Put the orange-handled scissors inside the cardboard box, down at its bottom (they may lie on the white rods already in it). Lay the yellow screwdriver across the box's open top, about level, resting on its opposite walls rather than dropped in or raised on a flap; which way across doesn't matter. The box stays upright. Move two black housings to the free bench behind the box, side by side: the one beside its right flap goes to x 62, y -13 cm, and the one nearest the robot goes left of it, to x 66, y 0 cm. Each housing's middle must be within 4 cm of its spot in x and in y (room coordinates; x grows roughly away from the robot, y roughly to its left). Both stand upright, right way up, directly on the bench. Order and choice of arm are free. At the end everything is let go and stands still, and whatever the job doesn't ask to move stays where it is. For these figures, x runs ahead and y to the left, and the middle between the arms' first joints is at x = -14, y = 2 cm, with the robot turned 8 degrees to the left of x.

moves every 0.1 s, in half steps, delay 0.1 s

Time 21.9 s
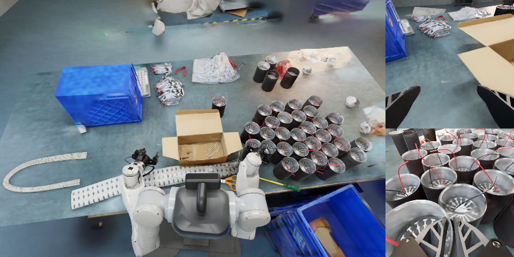C560 R605777380543559568583505444009e574777271 L437783375522556580596502472083e446774254

R515402513502460496492
R515372515504474498492e657422533
R515356513504486502492e629420563
R503340520516488505492e601426561
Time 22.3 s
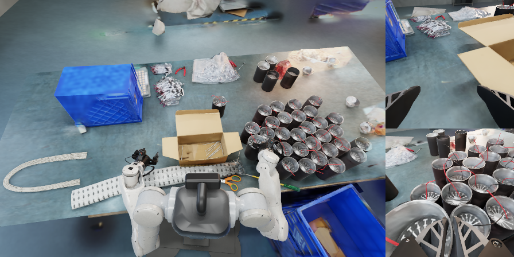C560 R606758382525561575593506464009e603765273 L437783375522556580596502472083e446774254

R494332525527488506492e581426544
R484362549535490507493
R471392572539490509493
R465452603523494508493e546436553
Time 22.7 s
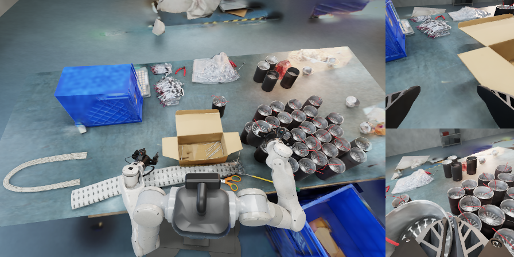C560 R603730392515544588595519474009e617752285 L437783375522556580596502472083e446774254

R465496623506498504493e565396563
R471528628
R469528629498500500493
R471532626
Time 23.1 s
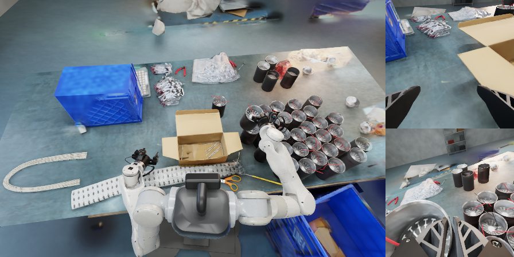C560 R596734417514543589595521475009e621743300 L437783375522556580596502472083e446774254

R469538627500502502493
R474562616492504501493
R480574608488504501493
R491590593484504501493
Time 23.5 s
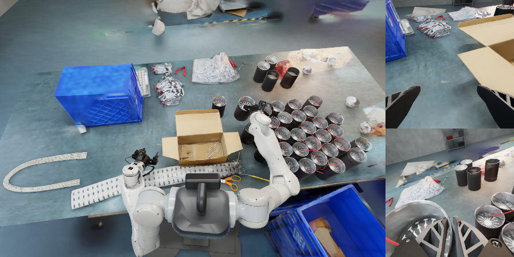C560 R592747441516548586594520472009e610746319 L437783375522556580596502472083e446774254

R494600585484504499493
R500606578484504499493e434506559
R500606576482506501493e428498561
R499598568484506501493
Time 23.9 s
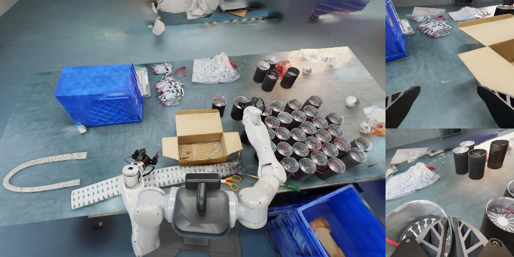C560 R591770456518559579593516467009e598747331 L437783375522556580596502472083e446774254

R499584564486504499493
R502556548490504499493
R502532532494504498493
R501506518
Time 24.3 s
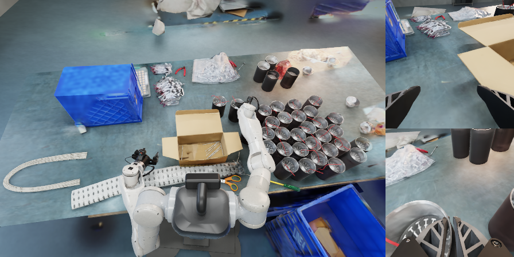C560 R591785465520566573592512464009e588743340 L437783375522556580596502472083e446774254

R499494510
R497486508
R496486506
R496488506
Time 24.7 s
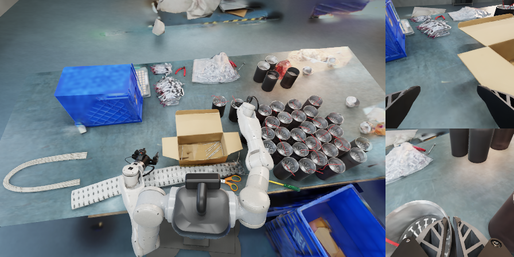C560 R592786466521566572592512463008e586742342 L437783375522556580596502472083e446774254

R496488506
R496490504
R498494502
hold
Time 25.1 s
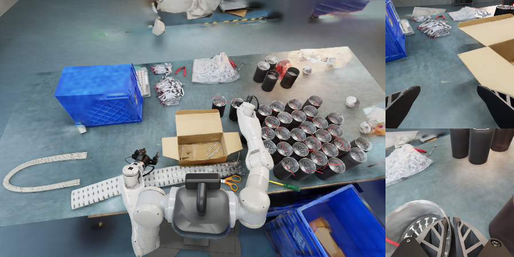C560 R591785467520565573592512463008e586741342 L437783375522556580596502472083e446774254

hold
hold
R500510500502500504493
R498522502504500506493
R500534498502500506493
